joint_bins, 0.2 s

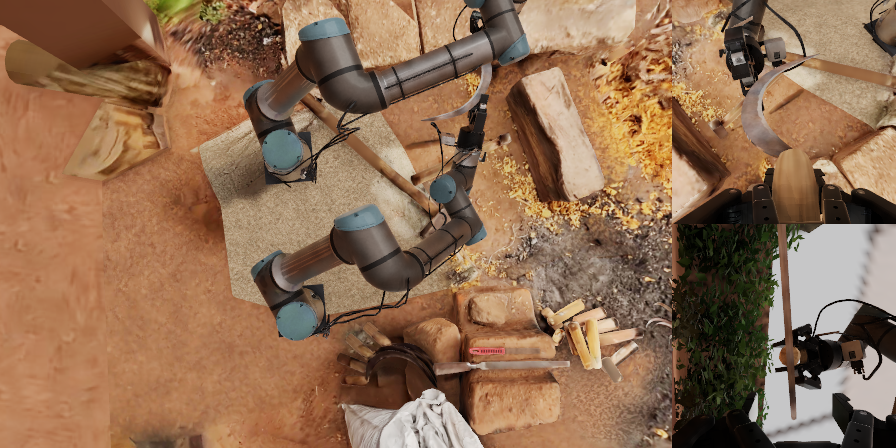R joints 114 -47 90 -84 45 -59, 585 366 339, 21 86 46, -11 -45 89, 73. L joints 106 -61 56 -71 -105 317, 585 489 387, -15 -31 -94, -88 48 -1, 38. Camera 137 36 2050, 0 -1 -100, 100 -8 0

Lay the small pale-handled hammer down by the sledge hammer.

131 128 127 153 148 147 214 128 128 128 128 128 128 0
